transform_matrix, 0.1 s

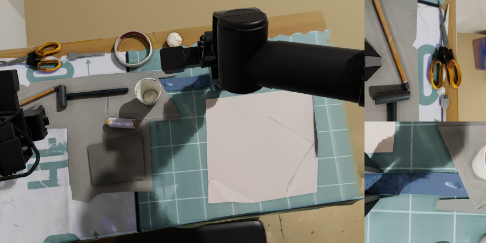R 480 -94 15, 0 1 -100, 100 2 0, 30. L 437 322 20, 51 0 -86, 0 -100 0, 0. Camera 195 16 903, 21 -2 -98, -10 -100 0
right matrix: -0.017 1.000 0.002 0.480 1.000 0.017 0.007 -0.094 0.007 0.002 -1.000 0.015; gripper: 0.030
left matrix: 0.862 0.003 0.507 0.437 0.001 -1.000 0.004 0.322 0.507 -0.002 -0.862 0.020; gripper: 0.000

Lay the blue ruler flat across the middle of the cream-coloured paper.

right matrix: -0.014 1.000 0.004 0.480 1.000 0.014 0.003 -0.139 0.003 0.004 -1.000 0.016; gripper: 0.015
left matrix: 0.866 0.000 0.499 0.435 -0.001 -1.000 0.003 0.322 0.499 -0.003 -0.866 0.017
